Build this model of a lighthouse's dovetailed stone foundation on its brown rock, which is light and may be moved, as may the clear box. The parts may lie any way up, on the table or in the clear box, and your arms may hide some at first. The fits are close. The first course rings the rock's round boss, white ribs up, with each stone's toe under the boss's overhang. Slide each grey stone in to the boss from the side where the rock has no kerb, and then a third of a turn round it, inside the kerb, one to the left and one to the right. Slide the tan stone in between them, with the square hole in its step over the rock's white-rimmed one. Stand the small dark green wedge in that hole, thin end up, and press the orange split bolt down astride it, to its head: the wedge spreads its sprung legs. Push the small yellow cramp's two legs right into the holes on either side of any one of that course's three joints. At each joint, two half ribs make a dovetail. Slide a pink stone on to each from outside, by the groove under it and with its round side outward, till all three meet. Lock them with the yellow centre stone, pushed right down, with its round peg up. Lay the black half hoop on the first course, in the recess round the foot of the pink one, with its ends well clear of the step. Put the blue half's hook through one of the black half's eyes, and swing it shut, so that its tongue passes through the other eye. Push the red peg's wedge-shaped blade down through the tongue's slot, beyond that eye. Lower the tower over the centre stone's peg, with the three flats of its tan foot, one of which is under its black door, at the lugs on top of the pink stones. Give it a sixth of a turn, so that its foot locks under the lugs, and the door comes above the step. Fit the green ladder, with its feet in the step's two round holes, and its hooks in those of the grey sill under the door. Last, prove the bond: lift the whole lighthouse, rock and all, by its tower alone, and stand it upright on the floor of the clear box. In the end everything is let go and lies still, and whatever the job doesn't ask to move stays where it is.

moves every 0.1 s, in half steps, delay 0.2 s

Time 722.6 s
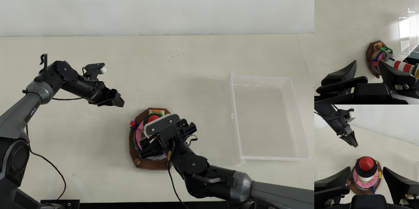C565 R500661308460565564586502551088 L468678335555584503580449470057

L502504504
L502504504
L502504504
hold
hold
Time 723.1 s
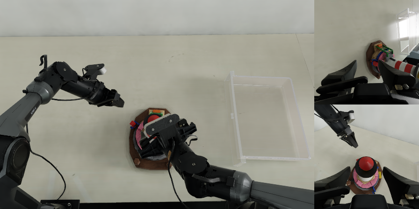C565 R500661308460565564586502551088 L468679335556583503580448470057

hold
hold
R495506506502504501500
R490510512503506503500
R492510512503506503500
R494508510503504503500
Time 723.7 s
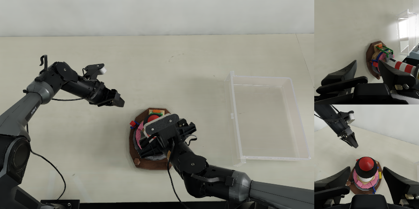C565 R500662309461564566587502550088 L468679335556583503580447470057

R494508510503504503500
R494508510
R495510512
R495510512
R495508512
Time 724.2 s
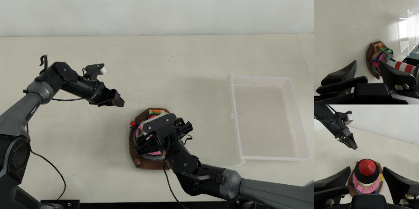C565 R498664311461563567588503548088 L468679335556583503580447470057

R496504507
R497502503
R502500501502502501466
R502500501502502501466
R502500501500500500481
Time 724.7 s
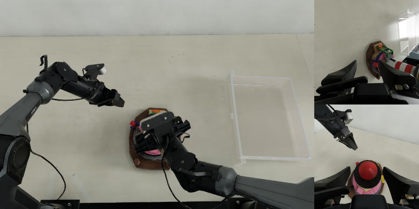C565 R497665313461563567588503548074 L468679335556583503580447470057

R501502498500500500489
R501502498501500498489
R501502498500500500489
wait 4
R501492498
R503484500
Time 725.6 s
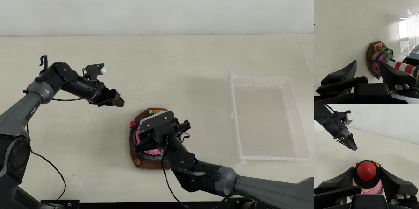C565 R497665313460562568588504548066 L468679335556583503580447470057

R503472500
R501460498
R502450501
R505438504
R507426511
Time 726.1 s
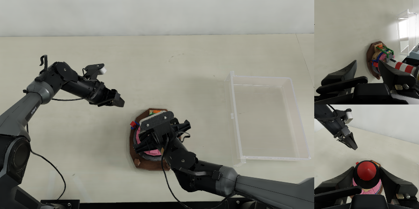C565 R497664312462565566588503548066 L468679335556583503580447470057

R508416515507500504490
R507408519509500508490
R507402522511500509490
R502408520512500513490
R493412518514498515490
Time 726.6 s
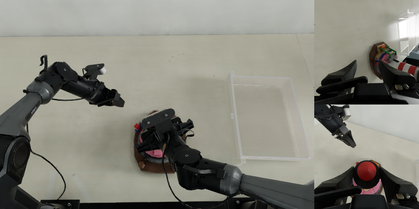C565 R501662312466570563588500547066 L468679335556583503580447470057

R487418515514498517490
R483420514513496519490
R483420514513498519490
R483418514513496519490
R484430513513496516490
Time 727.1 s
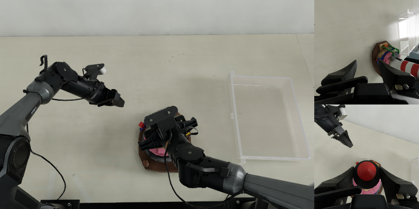C565 R502660312468570564589499546066 L468679335556583503580447470057

R488452508509498511490
R493478505505498504490
R496496502
hold
hold
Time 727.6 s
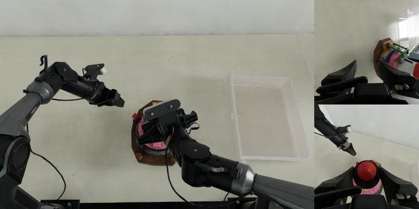C565 R500651314462564567588503547066 L468679335556583503580447470057

hold
R510494503
R522488508
R540474515
R553466519
R558464521500500500490
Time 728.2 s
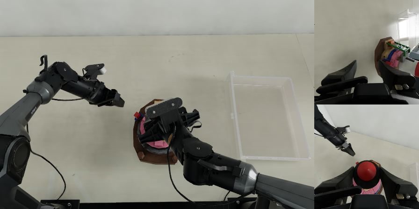C565 R503650316463564567589502546066 L468679335556583503580447470057

R557464520
R555464518500500503490
R553464519
R550462519500498506490
R548462520502496507490
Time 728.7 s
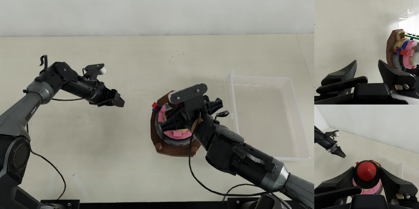C565 R518643321467565568590500543066 L468679335556583503580447470057

R547462522503496508490
R547462522505496510490
R546464523507494511490
R543464526508494512490
R542468528510496513490
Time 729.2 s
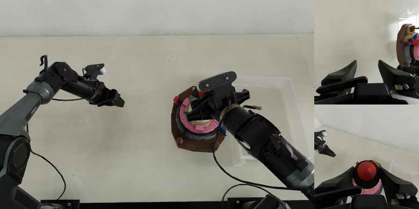C565 R534640325471568567591499541066 L468679335556583503580447470057

R542468528511496515490
R545468530511498515490
R548470530511498515490
R551474530511500515490
R553472530511502515490
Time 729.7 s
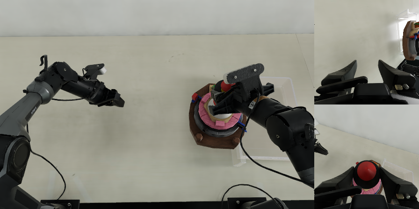C565 R549639328470570565591500542066 L468679335556583503580447470057

R554472533514504515490
R555472534514504515490
R558472534511504515490
R558472534511504515490
R558474531513504516490
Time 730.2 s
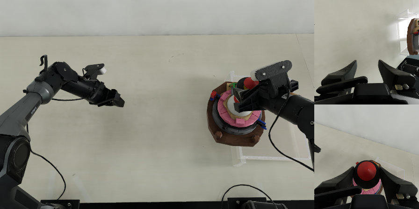C565 R564639330470569565591500542066 L468679335556583503580447470057

R558474531513506516490
R558474531513506516490
R558474531511506518490
R559474529513504519490
R552474529514504517490
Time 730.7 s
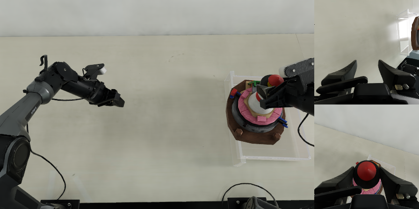C565 R580639332472570566592499540066 L468679335556583503580447470057

R530474526514502517490
R522474527514502517490
R516472527514502520490
R512472526514502520490
R509474526514502520490
